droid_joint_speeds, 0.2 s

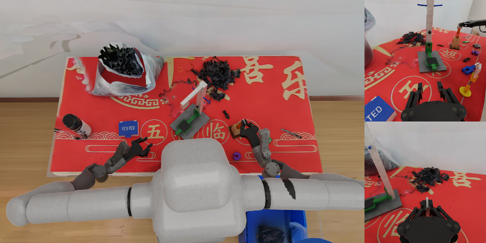R joints -38 81 -33 -120 38 -40 -39, 331 -265 156, 95 27 -17, 28 -96 1, 6. L joints 7 87 60 -110 -52 -44 -12, 267 197 112, 57 -79 -23, -80 -60 9, 34. Camera 0 44 1200, 32 -1 -95, -5 -100 0

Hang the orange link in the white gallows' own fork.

[-0.12, 0.47, 0.04, -0.29, 0.07, -0.16, -0.30, 1.00, -0.27, -0.16, -0.21, -0.12, -0.18, 0.15, -0.84, 0.52]
